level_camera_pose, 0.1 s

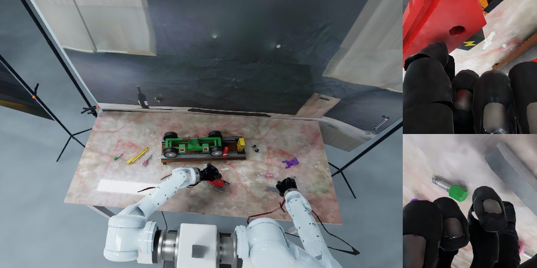R 466 1251 416, -1 100 0, -23 0 -97, 30, tips -32 -123 201, -8 -161 190, -7 -127 125, 12 -123 117, 18 -112 91. L 90 1222 470, 48 84 -24, 72 -23 65, 0, tips 8 140 202, 14 135 183, 4 121 123, 13 120 110, 29 119 94. Camera 1274, 0 84 54, 100 0 0
R617813354499600500477500403030t500500500i500500500m500500500r500500500l500500500 L523806367548584476572477565000t500500500i500500500m500500500r500500500l500500500

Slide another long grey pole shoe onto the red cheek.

R617816354499600500477500403033 L521808366547585475573479565000
